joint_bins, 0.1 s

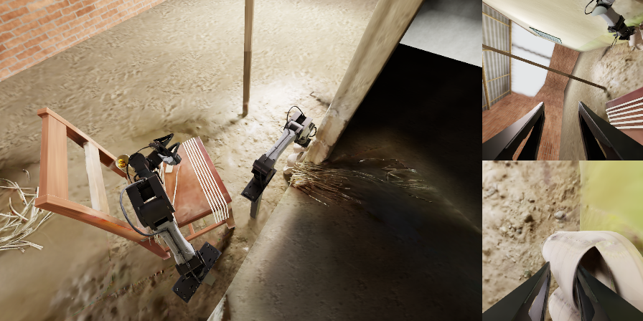R joints -94 176 115 -3 -3 -2, -33 -792 -264, 2 -43 -90, -100 2 -3, 36. L joints -24 117 62 67 68 59, 360 -96 224, -4 -100 8, -34 -6 -94, 49. Camera -194 230 966, 30 -45 -84, -83 -56 1

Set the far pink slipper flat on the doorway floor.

129 128 128 128 126 129 93 128 128 128 128 128 128 126
